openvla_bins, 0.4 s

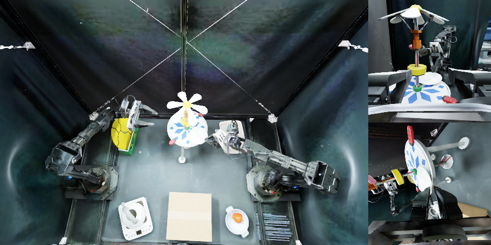R 118 89 1067, -70 -9 71, 50 65 57, 7. L -145 -19 1002, 98 14 -14, -19 88 -44, 54. Camera 1250, 1 -43 -90

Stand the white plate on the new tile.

128 129 128 128 128 128 74 128 128 128 128 128 128 210
